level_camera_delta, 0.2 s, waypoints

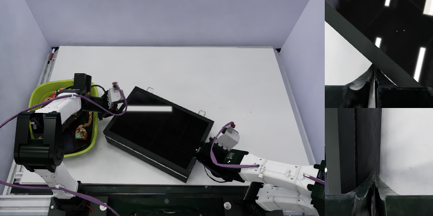R 156 897 353, 2 70 71, 82 40 -41, 0. L -178 875 513, 75 62 23, 23 9 -97, 0. Camera 949, 0 85 52, 100 0 0

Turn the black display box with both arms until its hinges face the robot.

R514487529507499508501 L513494495497506494500
